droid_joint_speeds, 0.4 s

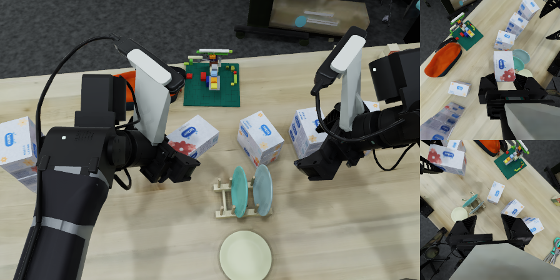R joints 8 77 76 -63 -23 -35, 303 -134 209, 35 44 -83, 75 -66 -4, 85. L joints -8 78 75 -58 28 35, 317 115 210, 36 -52 -77, -78 -62 6, 54. Camera 19 90 768, 49 -5 -87, -11 -99 0

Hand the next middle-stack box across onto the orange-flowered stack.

[0.05, 0.61, 0.62, -0.62, -0.43, -1.13, 0.10, -0.25, 0.59, 0.70, -0.64, 0.27, 0.85, 0.55]
